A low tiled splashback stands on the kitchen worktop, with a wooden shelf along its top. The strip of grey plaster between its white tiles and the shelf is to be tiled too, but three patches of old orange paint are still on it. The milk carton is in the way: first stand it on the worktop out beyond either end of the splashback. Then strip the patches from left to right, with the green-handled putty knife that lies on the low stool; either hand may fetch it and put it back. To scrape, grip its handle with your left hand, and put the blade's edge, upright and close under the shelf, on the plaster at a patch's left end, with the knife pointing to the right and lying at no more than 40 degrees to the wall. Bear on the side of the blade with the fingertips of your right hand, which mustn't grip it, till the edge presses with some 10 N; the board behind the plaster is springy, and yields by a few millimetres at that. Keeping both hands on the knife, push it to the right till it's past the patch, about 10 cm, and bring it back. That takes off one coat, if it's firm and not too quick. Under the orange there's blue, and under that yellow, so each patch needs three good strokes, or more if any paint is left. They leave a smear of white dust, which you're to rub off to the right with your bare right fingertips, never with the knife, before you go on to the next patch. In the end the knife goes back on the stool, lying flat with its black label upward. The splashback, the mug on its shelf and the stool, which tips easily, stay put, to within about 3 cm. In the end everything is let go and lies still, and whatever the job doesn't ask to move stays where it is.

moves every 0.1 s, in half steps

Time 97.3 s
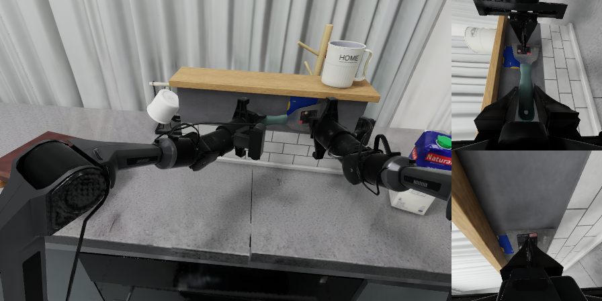C535 R555575400481505598502600496000 L523577396571507570500600491027

R517504484503504508500 L520486452510510497490
R487502491503500508500 L492484453510504497490
R462494497505496508500 L464474457512498499490
R440484505507492507500 L442454463514494497490
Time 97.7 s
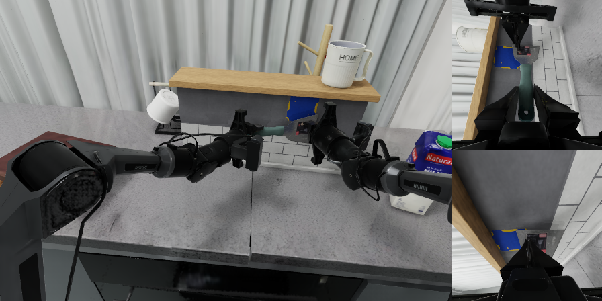C535 R552578398479506598501600494000 L520584392570510571498599488027

R427484511507490505500 L433438468516492495490
R427486517505490506500 L431436472516492495490
R433492518503492506500 L438442475516494495490
R453496514501494506500 L456444478516496495490
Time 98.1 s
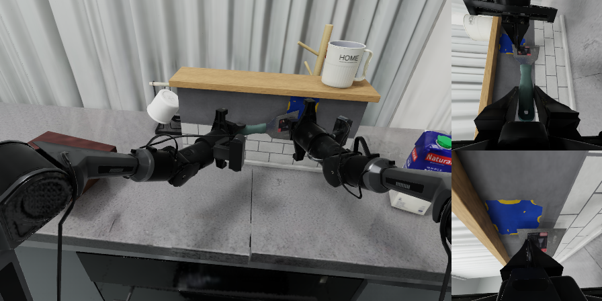C535 R539575399471503596502600497000 L508582391564509576500599488027

R463500513501496506500 L468448479516498497490
R471500515499498506500 L474448478514498497490
R471500515499498506500 L476450480514500497490
R477498512 L480450480514500497490
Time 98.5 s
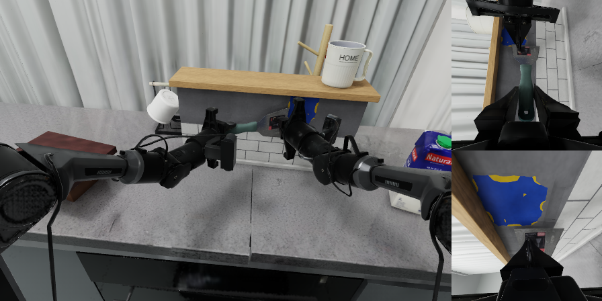C535 R533575400468503595502600497000 L502581390561509579501599489027

R481498512499500506500 L486452479514502497490
R489500509 L494454480514504497490
R493498513500500504500 L496454482514504499490
R493496517 L499452484514504499490
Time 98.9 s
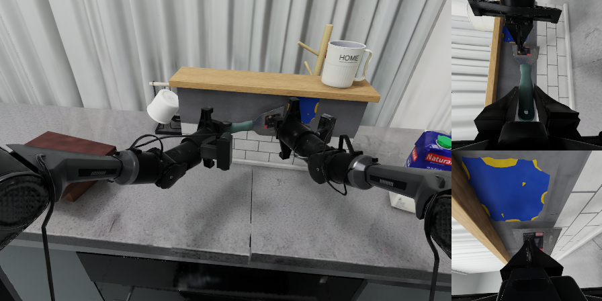C535 R531575400467503594502600497000 L500580390559508580501599489027

R492494519 L499452484514504499490
R489494517 L499454484514504499490
R493496513 L504456482514506499490
R497498510499502506500 L508458481514508499490
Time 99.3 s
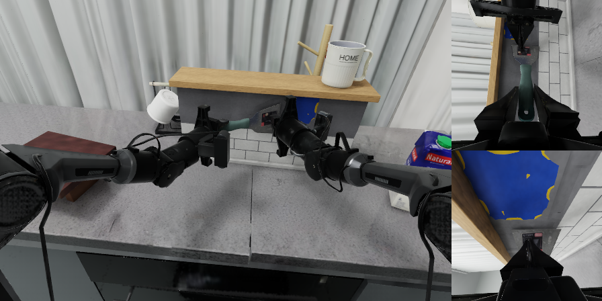C535 R529575401467503594502600498000 L498579391558508581502599489027

R501498508499502506500 L510458479514508499490
R503498508499502506500 L510460479514508501490
R503498508499502506500 L512460479514508501490
R503498508499502506500 L512458479514508501490
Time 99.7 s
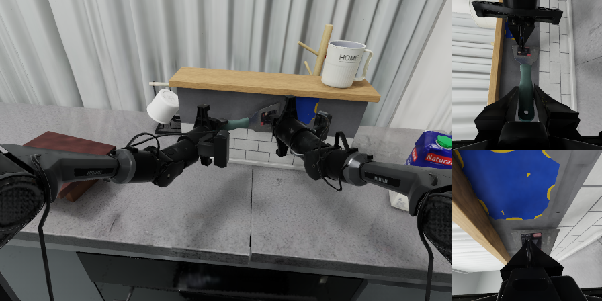C535 R529574402467503594502600498000 L498578391558507581502599490027

R503500506499502506500 L512464481512508501490
R503502506 L511472485510506499490
R502504504 L509484489506504499490
L507490493
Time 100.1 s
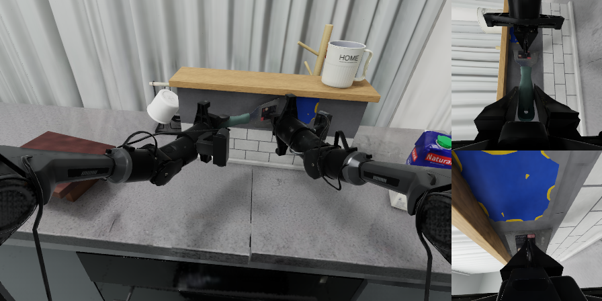C535 R529574402467502594500600497000 L498575389560505580500600494027

L508492495
L508494495
L506494495
L506494495
L506494497
L506494497
L506494497
L506496497
L506496497
L506496497
L504496498
L504496498
L504496498
L504496498
L504496498
L504496498
L504496498
R507500507 L512490499500502498490
R514498517 L520484500502504498490
R531498513500504500500 L538480503502508498490
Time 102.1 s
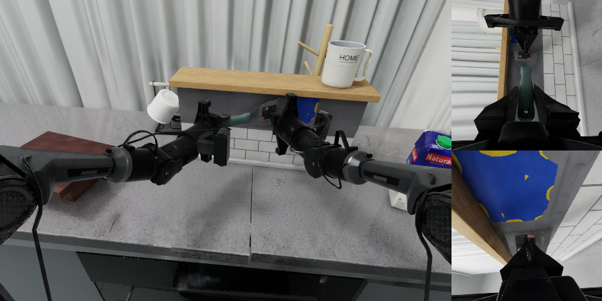C535 R529574403467503594498600497000 L499574389560505580500600494027

R549498508502506498500 L556476503502512498490
R561500505502510498500 L568480502502516496490
R562502498500510498500 L574488499502520496490
R560504497500510498500 L574494499502520498490
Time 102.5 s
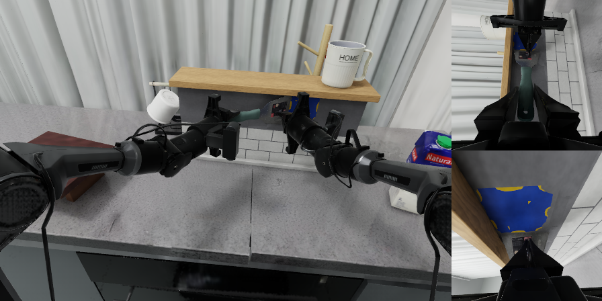C535 R538573403472503596498600497000 L506572391564505577500600494027

R558504497500510498500 L574498499502518498490
R554504497502508498500 L572500498502516498490
R552504497502508498500 L570500496502516498490
R550502498502508500500 L570500496502516500490
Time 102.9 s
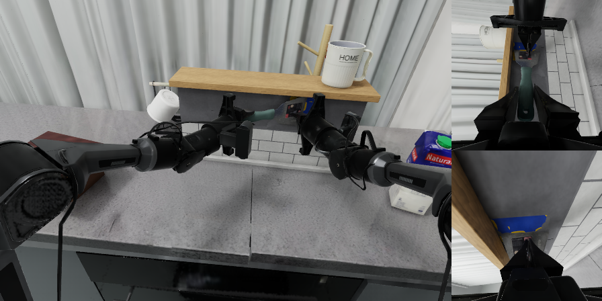C535 R548573402478503597498600496000 L515572392569504572500600494027

R548502498502508500500 L568498496502514500490
R546504498502506500500 L568500496502514500490
R540502498502506498500 L564500496502514500490
R528502497 L550504496502510500490
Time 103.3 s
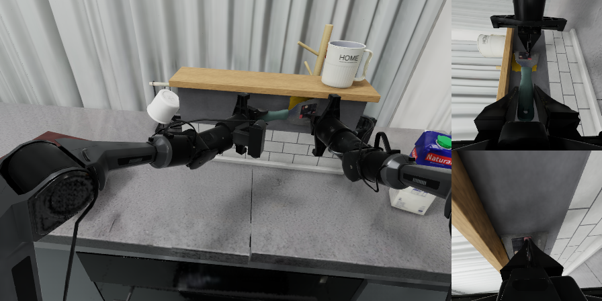C535 R556573401483503598497600496000 L523572393573504568500600494027

R520502496502502498500 L539508492502508500490
R507508487 L523520488502504500490
R498512478 L507528483502502500490
R468512483502494498500 L476528484500494500490
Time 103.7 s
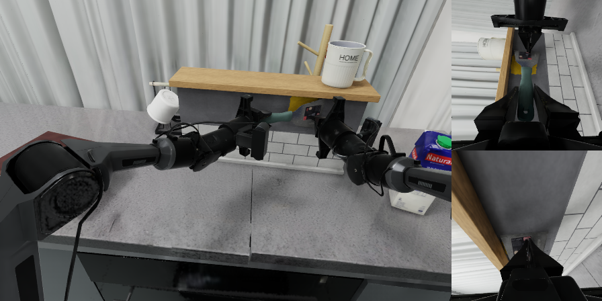C535 R558574399484503599497600496000 L525573391574502567502600494027

R443510493502490498500 L449524489500488502490
R420504499502486498500 L425516497500484504490
R410500504504484496500 L406512506498480504490
R412496506504484496500 L401510513496478504490
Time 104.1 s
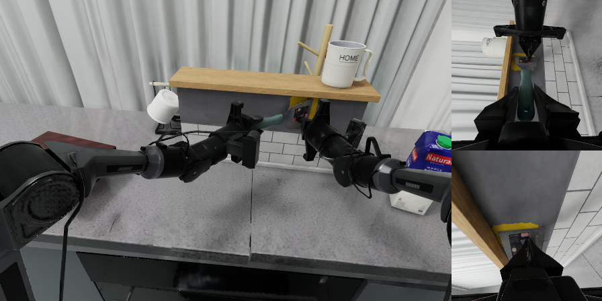C535 R548576399478504597497600496000 L518574387571501570503600495027

R418496507504486496500 L405512515498478504490
R438498506504488496500 L423514517496480504490
R448500505502490496500 L431514518496482504490
R454500504502492498500 L438514520496484504490
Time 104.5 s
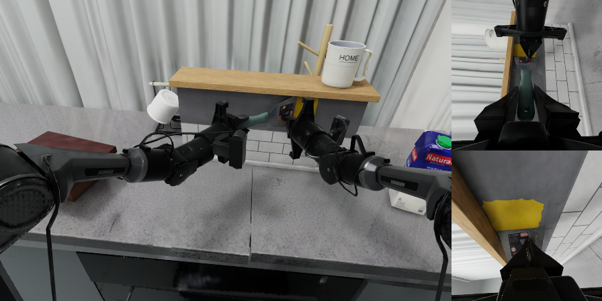C535 R538575400472503596498600497000 L509573386567501574503600496027

R456500504502492498500 L440516519496484504490
R460500504502494496500 L445516519496484504490
R466502503502494496500 L449516519496486504490
R474502502502496496500 L456516520496486504490
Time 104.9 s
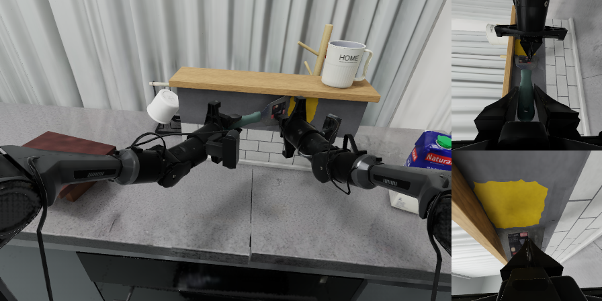C535 R534575401470502595498600497000 L505573386565501576503600496027

R476502506 L460516522496488504490
R475500510 L460516524496488504490
R473498512500496496500 L460514526496488504490
R475498512502494496500 L462512524496488504490
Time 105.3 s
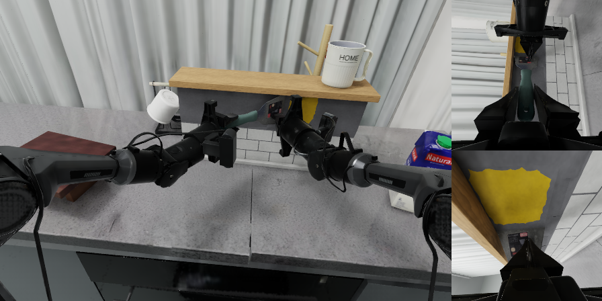C535 R532574401469503595498600496000 L503572386564501577503600496027

R481500510 L468514521496490504490
R485500507 L470516521496490504490
R487500507 L472516521496490504490
R486500505 L474516520496492504490
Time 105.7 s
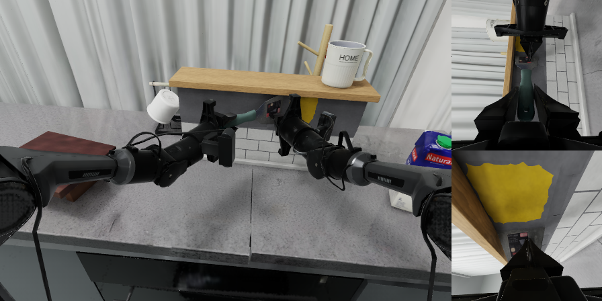C535 R531574402469503595498600496000 L503572386563501578503600496027

R488500505 L474516520496492504490
R488500505 L474516518496492504490
R488500505 L475514516496492504490
R488500505 L481514514496494504490
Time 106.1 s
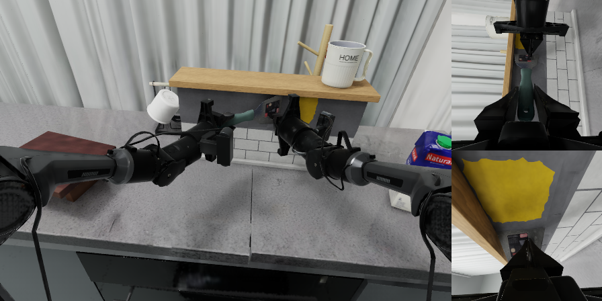C535 R530574402468503595498600496000 L501572387562501579503600496027

R490500505 L487514511496494504490
R492500505 L491512509496496504490
R494500503 L494512505
R496500502 L498510502
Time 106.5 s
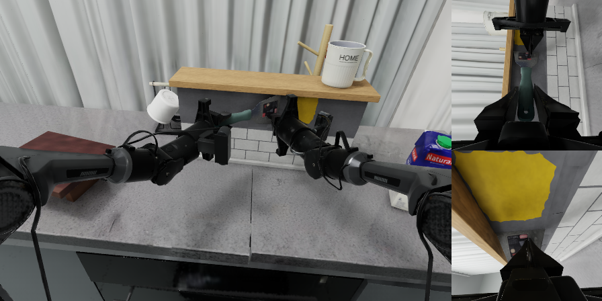C535 R529575402467503595499600496000 L499572388560502580502600496027

L502510502
L502510500
L502510500
L502508500
L502508500
L502508500
L502508500
L502508500
L502506500
R498496500 L502506500
R498496500 L502506500
R498496500 L502506500
R498496500 L502506500
R498496500 L502506500
L502504500
R498496500 L502504500
R498496500 L502504500
R498496500 L502504500
R498496500 L502504500
R498496500 L502504500
R498496500
R498496500
R498496500
R498496500
R505494508 L510496501500502500490
R513492515 L518490502500506500490
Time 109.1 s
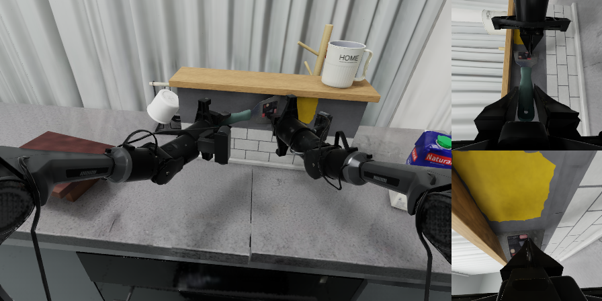C535 R529575403467503594499600496000 L499573389560503580501600495027

R529492513502504500500 L536486503500508500490
R547492506502508500500 L554482501500512498490
R560492503502510500500 L570482496502518496490
R568492498502512500500 L579482489506522495490
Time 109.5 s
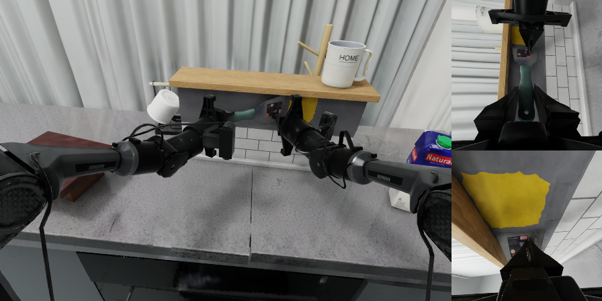C535 R534576403469504595499600495000 L502573392560506579500600492027

R500500500500500500500 L500500500500500500490
R500500500500500500500 L500500500500500500490
R496496500 L498498496
R498496502 L498496496
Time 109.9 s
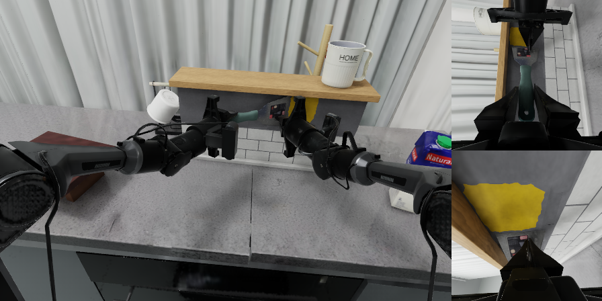C535 R535576403470505595500600494000 L503574393561507579500600492027

R498496480 L472500482
R498496458 L447504469
R501496444 L430508460
R506484451 L439490469506500495490
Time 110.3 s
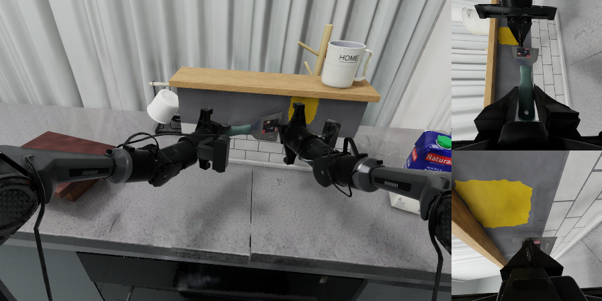C535 R535580398469508595500600491000 L498582388561515578494599486027

R506474453508500501500 L444458475513500491490
R506474457508500499500 L450444478515500487490
R504480459506500499500 L452448480515500487490
R505484463 L456454484513498489490
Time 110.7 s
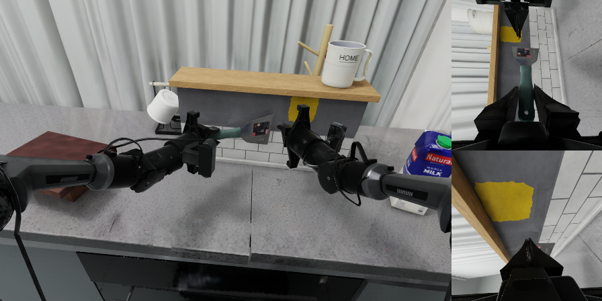C535 R535578393469507595500600493000 L491581384562514578495599487027

R503486468 L463458485511498489490
R503486472 L467458489511498489490
R504486476 L471460491511500489490
R502486476 L471460491511500489490
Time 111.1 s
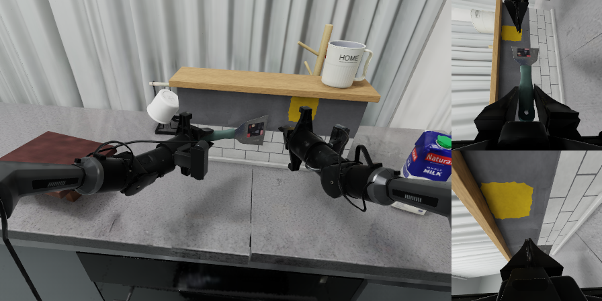C535 R536577390469507595500600493000 L488581382562513578495599487027

R502488476 L471462491511500491490
R502490476 L473462492511498491490
R502490482 L478462496511498489490
R503490486 L484464497509498489490
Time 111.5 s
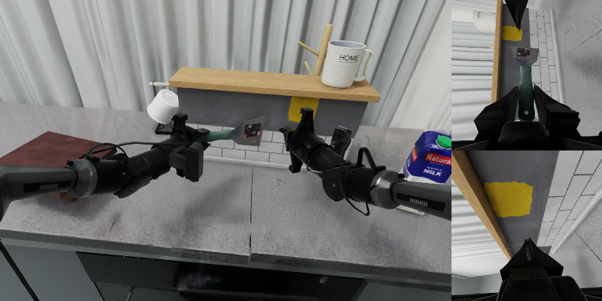C535 R536577388469507595499600493000 L486581381562513578495599488027

R503490490 L486464499509498489490
R501490490 L486464501509498489490
R501490490 L486464501509498491490
R501492490 L486464501509498491490
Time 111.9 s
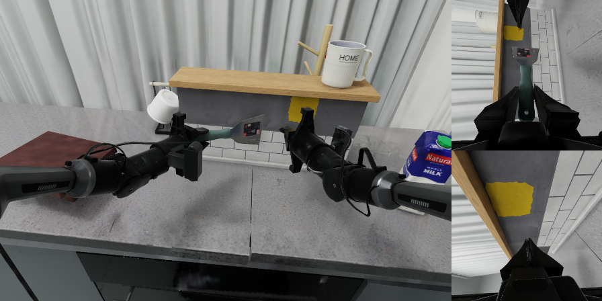C535 R536577388469506595500600494000 L485579381562511578496599489027

R501492492 L490470501507500491490
R502496496 L494480501505500493490
L496490500
hold
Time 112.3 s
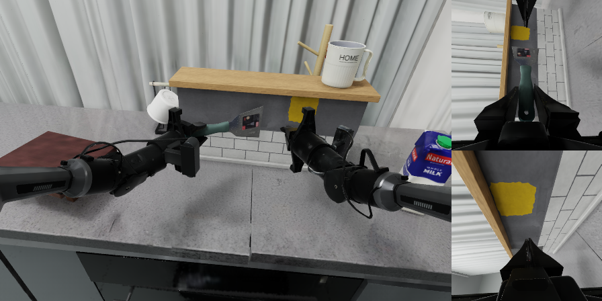C535 R536576387469505595500600495000 L484576381562507578500600492027

hold
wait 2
R475490510502498500500 L525510508500486498490
R448478521504494502500 L552518515500472496490
R452480520504496502500 L550522516498474500490
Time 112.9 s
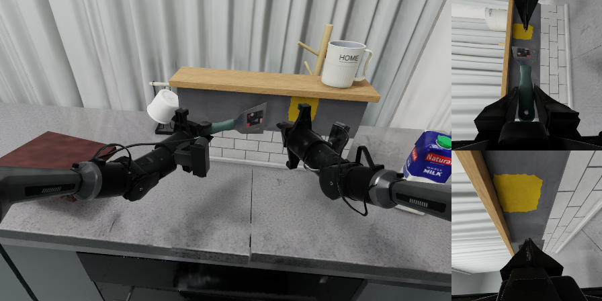C535 R532572388468502595499600498000 L489576381556504583503600493027

R467494533 L553522529496482502490
R486506543 L562510537496492502490
R494510541496498498500 L559500529
R500510544 L546488520
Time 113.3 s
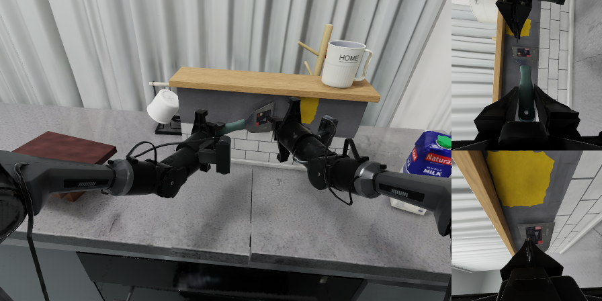C535 R528572393467501594499600498000 L496579387550507586503599491027

R505508552 L531478515
R509516557 L527474510
R513526557 L522476504504504504490
R514516545 L520478502504506502490
